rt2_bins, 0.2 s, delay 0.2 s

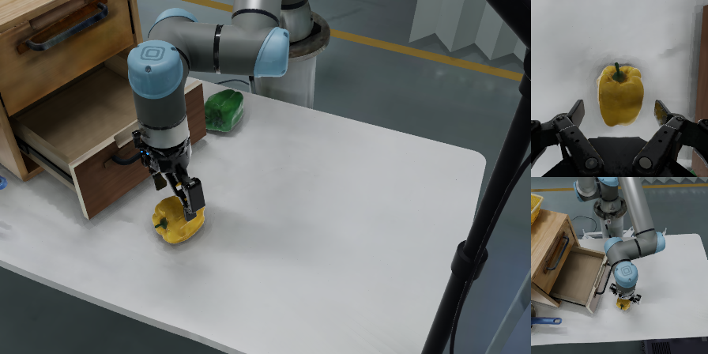R 572 400 78, 0 0 -100, 4 -100 0, 88. Camera 895 1075 929, -42 -54 -73, -79 61 0

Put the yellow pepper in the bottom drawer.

0 128 128 122 128 128 128 0
